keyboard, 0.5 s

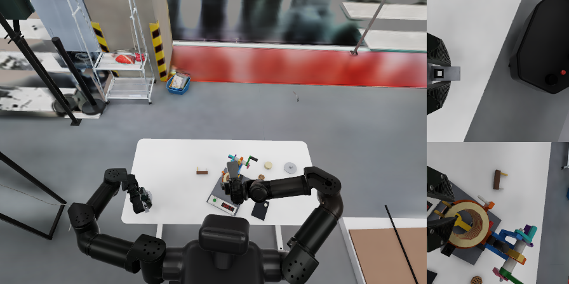R 100 1152 522, -8 84 54, 99 2 13, 24. L -350 1331 445, 11 98 -15, -92 4 -38, 22. Camera 1399, 2 83 56, 100 -2 0

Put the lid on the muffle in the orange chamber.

R> d24 f15 s30 i5 q1 j5 L> d53 r26 w11 k1 q4 l6 x22
